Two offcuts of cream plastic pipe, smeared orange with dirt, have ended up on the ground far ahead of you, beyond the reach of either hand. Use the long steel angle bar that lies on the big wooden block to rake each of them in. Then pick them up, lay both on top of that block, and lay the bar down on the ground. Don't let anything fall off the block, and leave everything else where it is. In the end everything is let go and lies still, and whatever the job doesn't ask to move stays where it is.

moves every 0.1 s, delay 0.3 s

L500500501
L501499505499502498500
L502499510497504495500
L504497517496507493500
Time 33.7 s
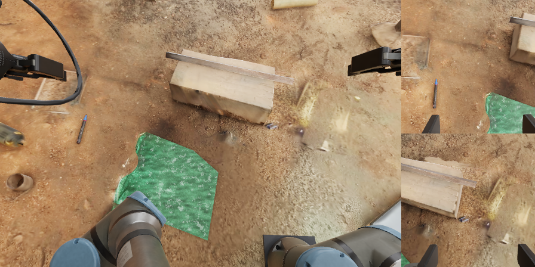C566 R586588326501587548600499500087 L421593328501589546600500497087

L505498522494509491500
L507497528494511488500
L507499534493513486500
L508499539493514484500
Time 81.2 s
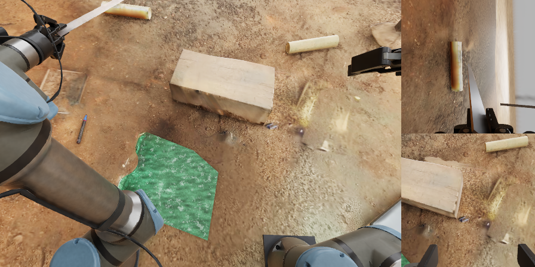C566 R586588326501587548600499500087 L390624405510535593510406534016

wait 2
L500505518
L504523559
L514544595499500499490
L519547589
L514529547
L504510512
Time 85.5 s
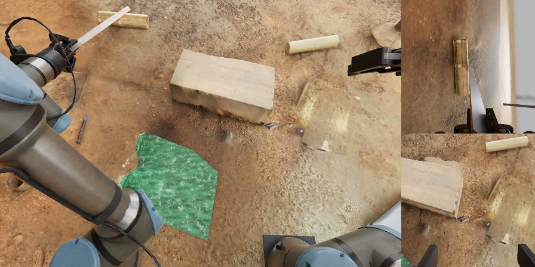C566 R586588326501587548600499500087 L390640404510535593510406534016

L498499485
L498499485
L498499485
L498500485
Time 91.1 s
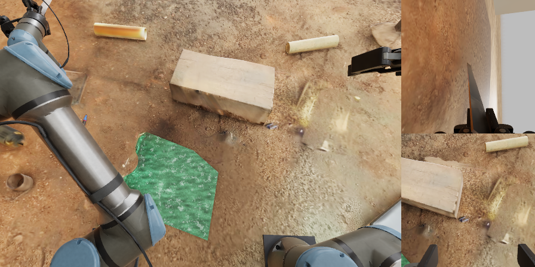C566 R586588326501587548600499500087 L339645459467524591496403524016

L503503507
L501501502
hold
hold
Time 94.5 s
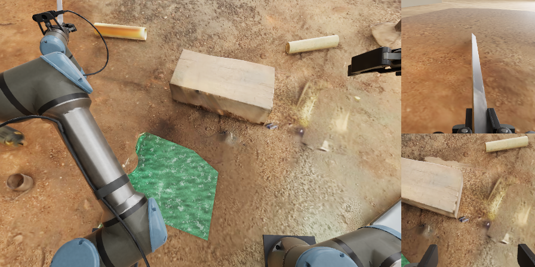C566 R586588326501587548600499500087 L342671467465537586593500537018

L501515497494500498490
L501510498496500499490
L501508499496500499490
L500508499496500498490
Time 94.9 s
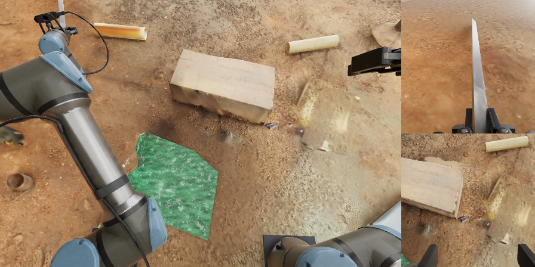C566 R586588326501587548600499500087 L342676466467544584593500537019

L500510499495501498490
L500507499496501499490
L500507499497500499490
L500507498497500499490
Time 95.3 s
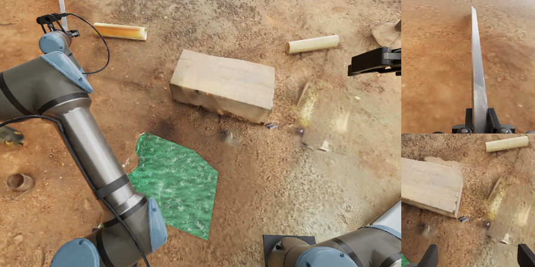C566 R586588326501587548600499500087 L343681466468550580593500537019

L500506499497500499490
L500507499497500499490
L500506499498500499490
L500506499498500499490
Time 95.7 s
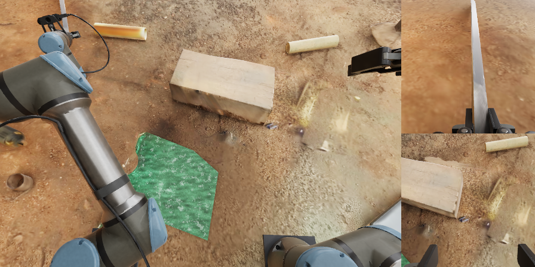C566 R586588326501587548600499500087 L343684465469553579593500537019

L501507499497500499490
L500508499497500499490
L500506499
L500505499
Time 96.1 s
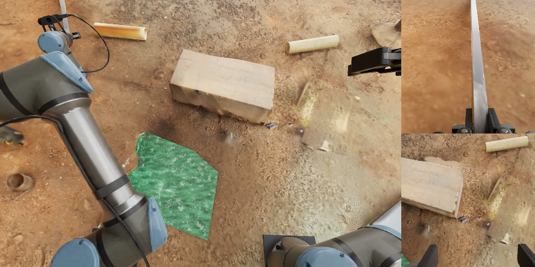C566 R586588326501587548600499500087 L343685465469555578593500536019

L500505499498500499490
L500506499
L500506499
L500504499
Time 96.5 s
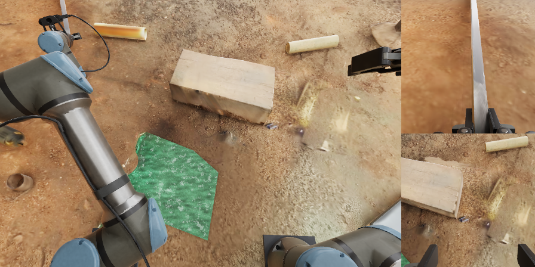C566 R586588326501587548600499500087 L343687465470557576593500537019

L500505499498500499490
L500505499
L500505499
L500503499
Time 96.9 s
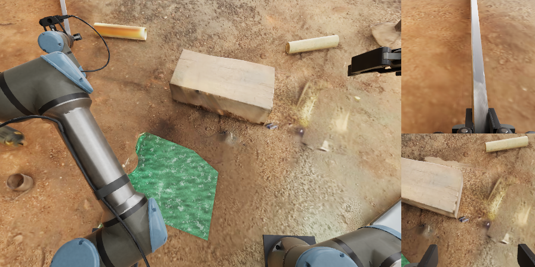C566 R586588326501587548600499500087 L343688465470558575593500537019

L500504499499500500490
L500505499498500499490
L500506498
L501505499
L500503499
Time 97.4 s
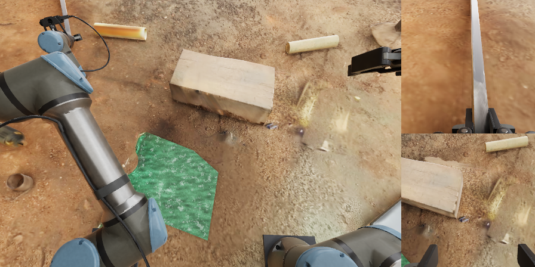C566 R586588326501587548600499500087 L343689465471560575593500537019

L500503499
L500503499
L500503499
L500502499
L500502499
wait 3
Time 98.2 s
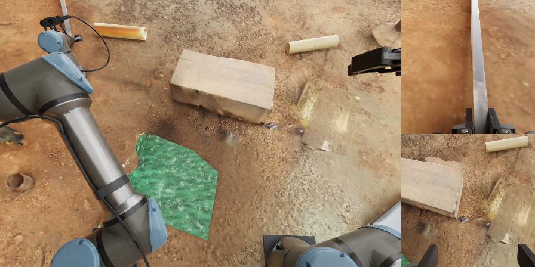C566 R586588326501587548600499500087 L343690465471561574593500537019

L500500500500500500540
L500500500500500500540
L500499500500500500540
L500498500500500500540
L501493499500500500540
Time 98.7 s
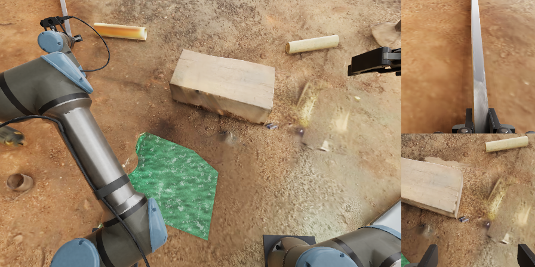C566 R586588326501587548600499500087 L343690464471561574593500537022

L501487499500500500537
L501481498500500500525
L500479499500500501513
L501480498
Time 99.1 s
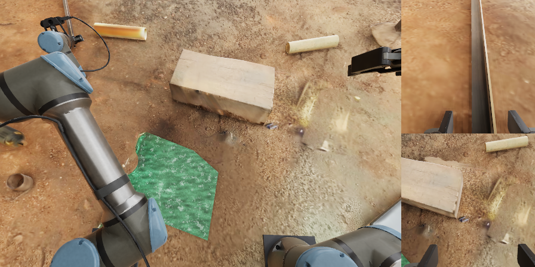C566 R586588326501587548600499500087 L343691464471562573593500537062

L500480498
L502480498
L501480499
L501480499
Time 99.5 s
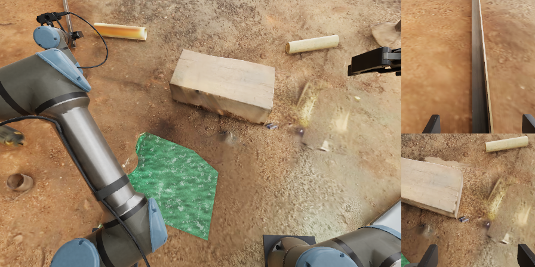C566 R586588326501587548600499500087 L343685463471562573593500537087

L501480499
L501480498
L501480498
L501485499
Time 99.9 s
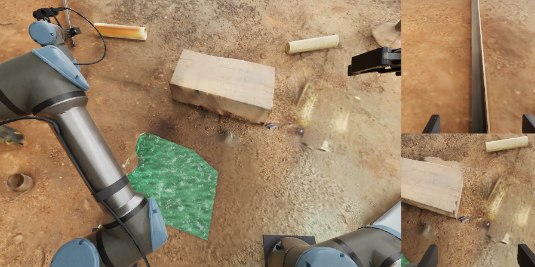C566 R586588326501587548600499500087 L344679462471562573593500537087

L500491500
L500495501
L500495501
L500496501
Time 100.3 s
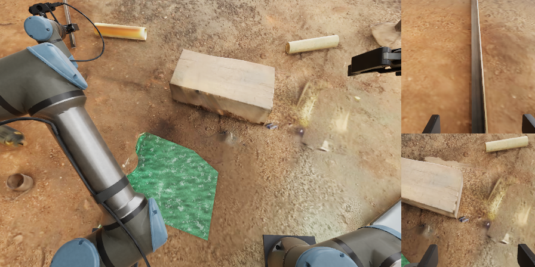C566 R586588326501587548600499500087 L344675462471562573593500537087

L500497500
hold
hold
hold
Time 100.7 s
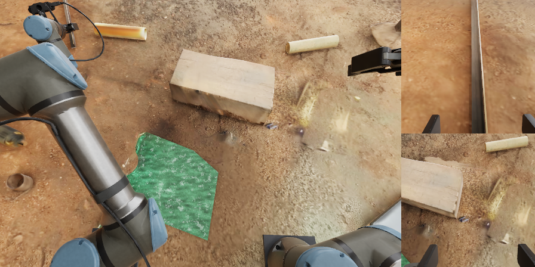C566 R586588326501587548600499500087 L344674462471562573593500537087

hold
L501501501500500499500
L505501503500499496500
L511503507500496492500
L517504510499494488500
L523505513499492486500
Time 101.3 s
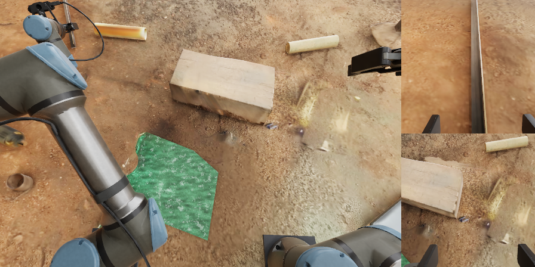C566 R586588326501587548600499500087 L344674462471562573593500537087

L528508514498490483500
L533508515497487481500
L536508515496486479500
L540508514495484478500
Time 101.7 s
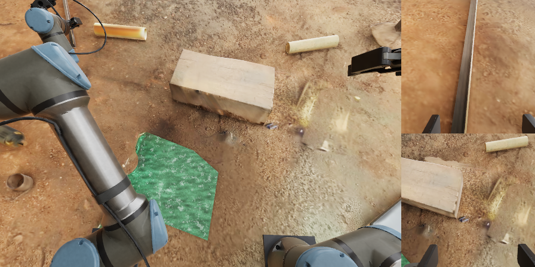C566 R586588326501587548600499500087 L351674465475566571589486544087

L543508512494483478500
L545506510494482478500
L546505508493481480500
L546505506493481481500
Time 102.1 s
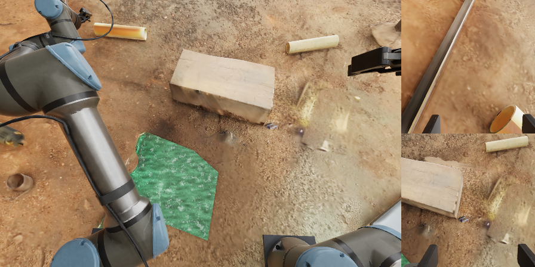C566 R586588326501587548600499500087 L364676471482575563573467560087

L546504504492481482500
L543504501492482484500
L541502499492482486500
L537502498492484488500
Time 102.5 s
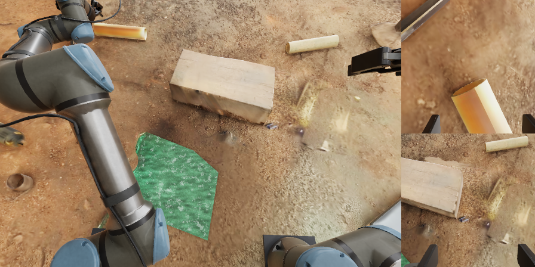C566 R586588326501587548600499500087 L379676473487583554550458576087

L532502497493486490500
L526502497494488492500
L520502497496491495500
L512502498497494497500
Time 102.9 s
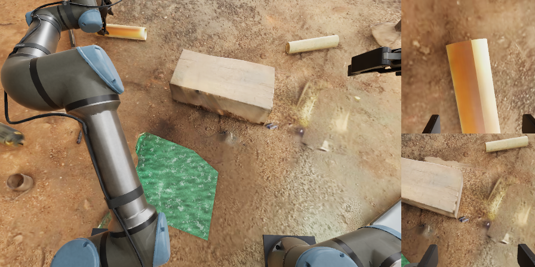C566 R586588326501587548600499500087 L395676473493590542521460589087

L505503499
L501502500
L501503500
L501503500
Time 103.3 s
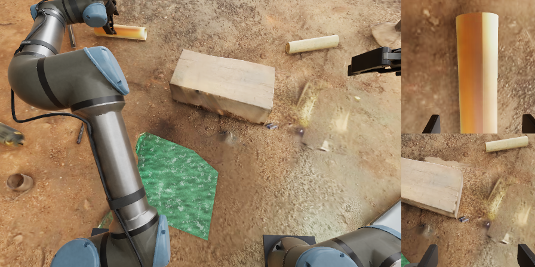C566 R586588326501587548600499500087 L402676472495593537509463593087

L500503500
L500502500
hold
hold
hold
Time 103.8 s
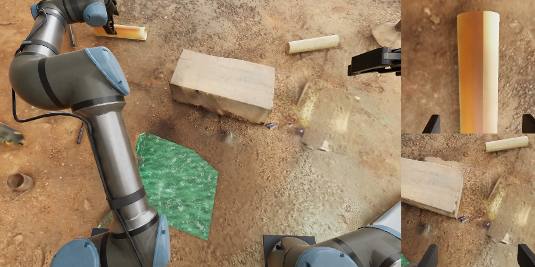C566 R586588326501587548600499500087 L402676472495593537508464593087

L500505502
L499510504
L499513506
L499512506
L500511506
L500511506501500499500
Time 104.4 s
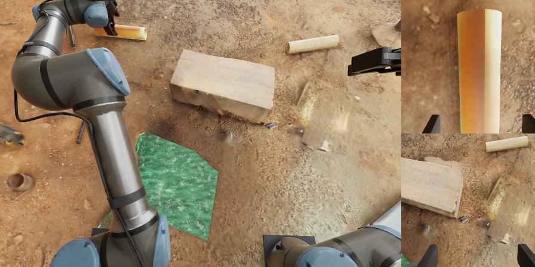C566 R586588326501587548600499500087 L402679473495593537508464593087

L500512506
L499512506
L498512506
L499512506
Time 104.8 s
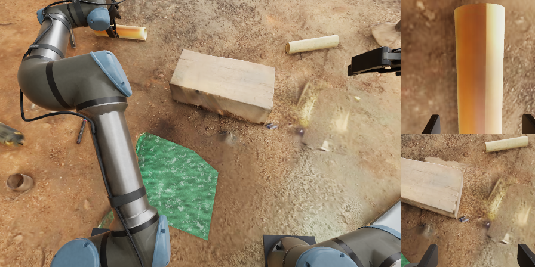C566 R586588326501587548600499500087 L402683475495593537508463593087

L499508503
L500507503
L500507503
L500508504
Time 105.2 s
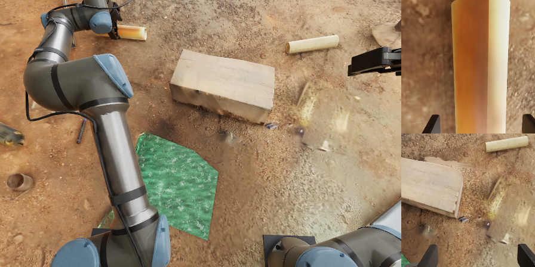C566 R586588326501587548600499500087 L402688477496593537508463593087

L500507504
L500506504
L500507503
L500505502
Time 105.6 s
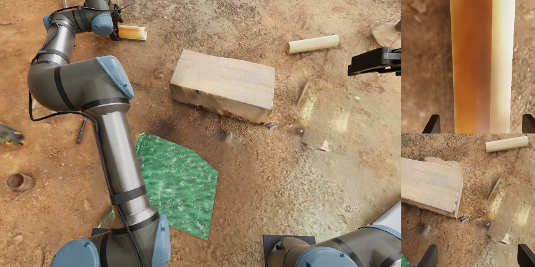C566 R586588326501587548600499500087 L401690478496593537508463593087

L500503501500500500460
L500500501500500500460
L500500500500500500460
L500500500500500500460
